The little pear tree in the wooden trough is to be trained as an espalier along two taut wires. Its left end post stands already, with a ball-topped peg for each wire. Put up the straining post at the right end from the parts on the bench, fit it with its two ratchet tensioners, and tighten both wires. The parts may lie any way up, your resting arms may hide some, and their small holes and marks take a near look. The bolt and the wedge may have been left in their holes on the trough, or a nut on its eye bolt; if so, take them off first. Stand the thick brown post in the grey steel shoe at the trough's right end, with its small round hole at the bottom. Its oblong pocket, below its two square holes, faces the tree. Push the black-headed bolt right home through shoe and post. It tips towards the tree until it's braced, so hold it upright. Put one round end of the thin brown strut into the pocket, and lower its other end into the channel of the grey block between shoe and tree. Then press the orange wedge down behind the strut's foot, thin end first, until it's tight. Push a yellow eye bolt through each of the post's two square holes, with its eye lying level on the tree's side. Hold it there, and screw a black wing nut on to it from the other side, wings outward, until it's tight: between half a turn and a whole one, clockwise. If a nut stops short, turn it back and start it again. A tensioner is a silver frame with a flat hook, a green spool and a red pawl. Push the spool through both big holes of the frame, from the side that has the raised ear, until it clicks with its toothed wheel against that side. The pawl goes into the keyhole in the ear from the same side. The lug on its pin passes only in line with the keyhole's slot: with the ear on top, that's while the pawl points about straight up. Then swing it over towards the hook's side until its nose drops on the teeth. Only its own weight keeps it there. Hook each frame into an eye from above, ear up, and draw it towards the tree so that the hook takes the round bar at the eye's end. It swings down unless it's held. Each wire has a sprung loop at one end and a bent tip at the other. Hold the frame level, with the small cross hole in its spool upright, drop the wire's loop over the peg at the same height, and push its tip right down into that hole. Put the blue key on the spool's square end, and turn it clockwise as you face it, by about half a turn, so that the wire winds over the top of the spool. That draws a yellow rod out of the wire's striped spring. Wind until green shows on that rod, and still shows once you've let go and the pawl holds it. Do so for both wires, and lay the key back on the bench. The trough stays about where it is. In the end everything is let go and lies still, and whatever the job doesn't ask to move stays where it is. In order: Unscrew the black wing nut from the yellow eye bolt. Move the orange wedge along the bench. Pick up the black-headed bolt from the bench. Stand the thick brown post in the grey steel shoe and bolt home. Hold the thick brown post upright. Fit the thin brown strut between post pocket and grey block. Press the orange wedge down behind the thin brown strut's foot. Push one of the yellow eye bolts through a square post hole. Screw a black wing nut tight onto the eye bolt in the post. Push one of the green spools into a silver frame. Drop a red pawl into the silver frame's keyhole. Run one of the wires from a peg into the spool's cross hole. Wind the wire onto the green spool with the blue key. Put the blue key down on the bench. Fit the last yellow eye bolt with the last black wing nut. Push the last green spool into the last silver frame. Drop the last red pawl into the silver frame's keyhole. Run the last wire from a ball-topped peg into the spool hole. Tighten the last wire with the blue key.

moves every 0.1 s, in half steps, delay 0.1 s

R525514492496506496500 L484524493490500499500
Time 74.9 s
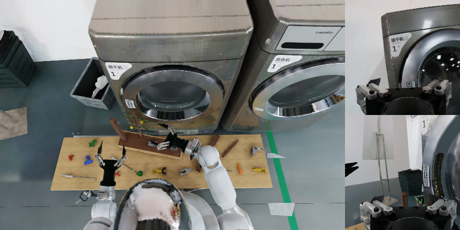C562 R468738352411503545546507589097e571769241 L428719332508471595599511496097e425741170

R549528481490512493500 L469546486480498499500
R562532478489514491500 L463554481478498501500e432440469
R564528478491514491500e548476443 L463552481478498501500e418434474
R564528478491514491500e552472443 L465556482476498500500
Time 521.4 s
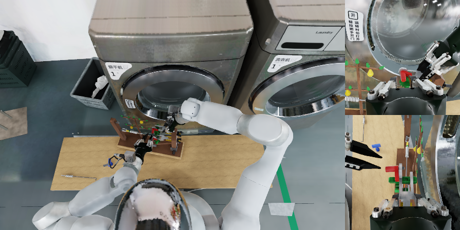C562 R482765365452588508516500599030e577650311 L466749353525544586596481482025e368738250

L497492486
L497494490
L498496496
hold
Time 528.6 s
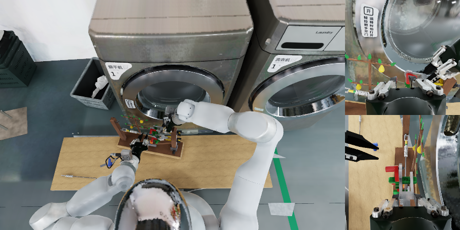C562 R478770366454588508518500598030e569649313 L456753357516548586598480493025e366736248

R498500496 L440536532492484501500
R498500494 L440536528492484501500
R498498494 L438534528492482501500
R496498496 L438536526492482501500e507510492
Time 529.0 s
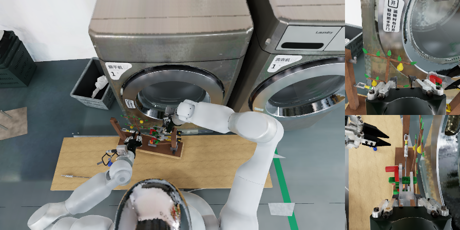C562 R478770366454588508518500598030e569648313 L444761362506553584598481505025e366736247

R496498498 L438532524494484500500e505510490
R496498498 L437536520492484499500
R496498496 L437534518492482499500
R496498496 L435534516492482499500
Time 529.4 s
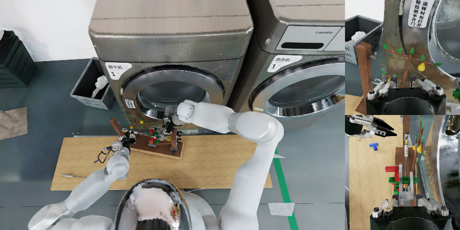C562 R478770365454588509518500598030e569648313 L431767367496557582597481518025e366737246

R496498496 L437536514492484499500
R496498496 L439532512492484499500
R496498496 L437532510492484497500
R496498498 L433534508492482497500
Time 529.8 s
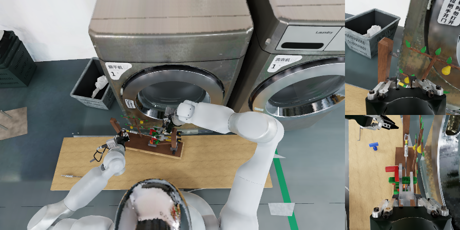C562 R478770365454588509518500598030e569648313 L420774369488562577594481530025e366737245

L445528506494486500500e506508494
L448528502492486499500e507510492
L442534500492484497500
L450526501494486500500
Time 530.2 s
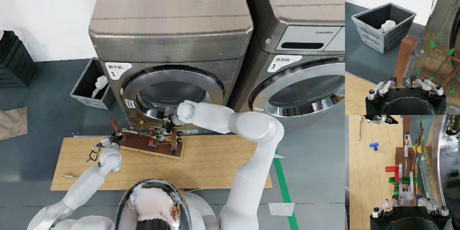C562 R478770365454588509518500598030e569648313 L408779370480566572589482541025e366737244

L448528497492486497500
L440532496492484495500
L436532496492484497500
L440532492492484497505
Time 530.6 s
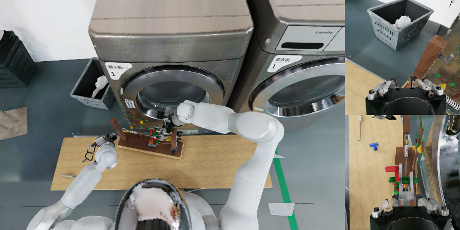C562 R478770365454588509518500598030e569648313 L397786369475571566584482551025e366737243

L435532490492482497505
L435534488492482497500
L435534484492482497500
L435536482490482497500
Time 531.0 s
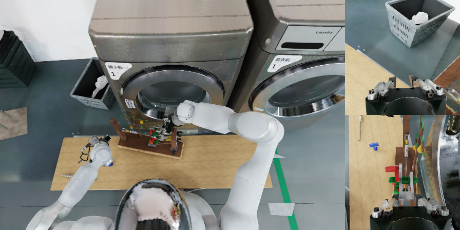C562 R478770365454588509518500598030e569648313 L385792366469575559577483562029e366737242

L435534482490482497500e505508492
L437534478492482495500e505508488
L440538472490482493500
L442536474490482495500
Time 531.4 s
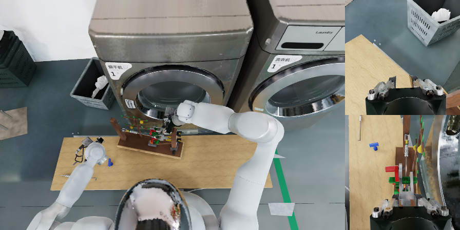C562 R478770365454588509518500598030e569648313 L373799362465580549568485572029e366737240

L438532472492480495500
L442536468492480495500
L442534466492482495500
L444534464492482493500
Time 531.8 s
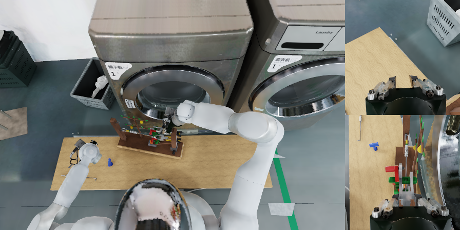C562 R478770365454588508518500598030e569648313 L361806356462583540557487581029e365737238

L442534462490480493500
L446534462490482495500
L449534458492482495500
L449536454492480493500
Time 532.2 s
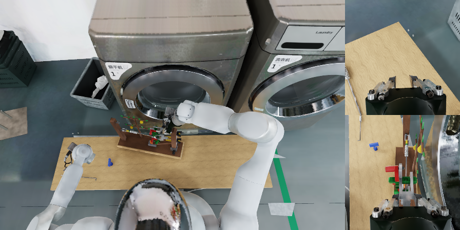C562 R478770365454588508518500598030e569648313 L352811349461587531547489588029e365736237

L449532454492480493500
L451532453492480493500
L453534449490480493500
L455532449490480493500e492488493
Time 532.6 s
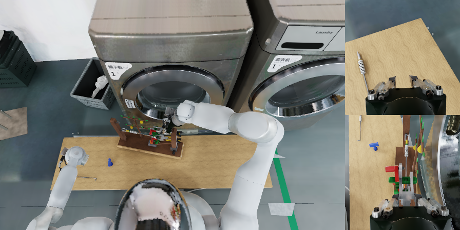C562 R478770365454588508518500598030e569648313 L343818340462590521534492594029e365736234

L459532447493480491500e491486491
L460532445492482493500
L463530449492482493500
L476518468496488496500
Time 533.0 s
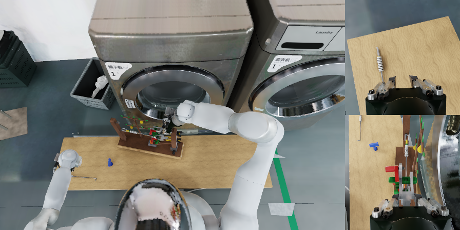C562 R478770365454588508518500598030e569648313 L334825328466594510519497598029e364734232

L482516473496490496500
L484518471496490496500
L482516473496490498500
L488514477496492498500e492488497
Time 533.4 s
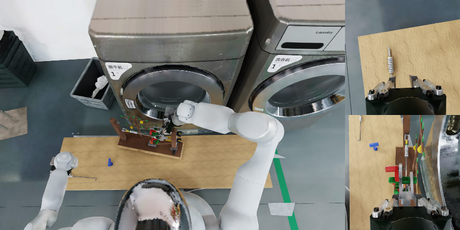C562 R478770365454588508518500598030e569648313 L330828323468594505512499599029e363734231

L491510481498494496500e490486499
L489506487
L493508487498496498500
L495508488
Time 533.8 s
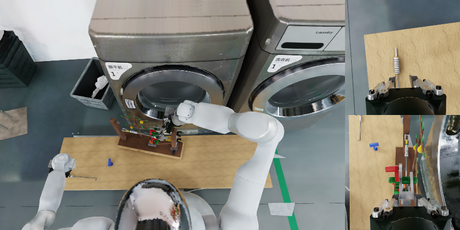C562 R478770365454588508518500598030e569648313 L329830320470595503509500600029e363732231

L493506487498496498500
L493508485498496498500
L495506492
L498504496e494490504
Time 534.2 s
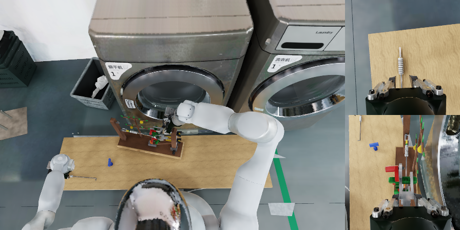C562 R478770365454588508518500598030e569648313 L328831318470595502506500600029e362732231

Le494488504
hold
hold
hold
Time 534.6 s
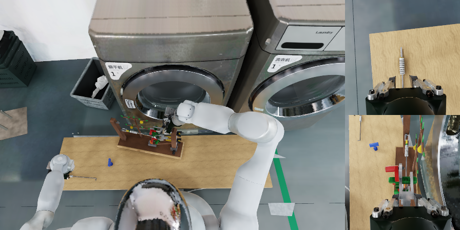C562 R478770365454588508518500598030e569648313 L328831318470596501506501600029e362731231

L496514502
L492526501
L492534497
L490532497
L492530497
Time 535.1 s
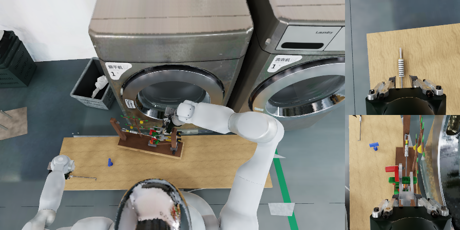C562 R478770365454588508518500598030e569648313 L326836318470596502506500600029e363733233

L492528497
L494520498
L496516498
L496516500
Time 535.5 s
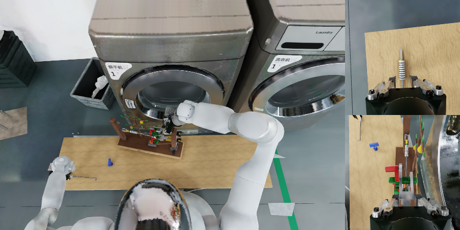C562 R478770365454588508518500598030e569648313 L325840318470596502506500600029e364735234

L498516498
L496514498
L496514498
L498514498
